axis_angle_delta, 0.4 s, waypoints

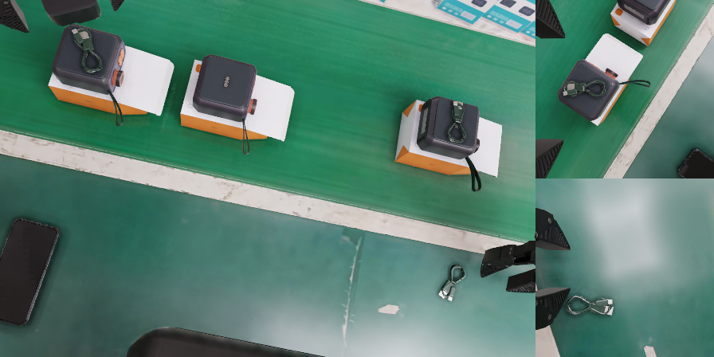R 273 -471 44, -23 7 -97, 28 96 0, 46. L 468 266 211, 0 0 -100, -52 85 0, 108. Camera 159 35 845, 23 -10 -97, 19 -97 15

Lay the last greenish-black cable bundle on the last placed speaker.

right position: -1.5 6.2 0.1; rotation: -0.04 0.09 -0.99 3.7; gripper: 4.5
left position: 0.0 0.0 0.0; gripper: 10.7
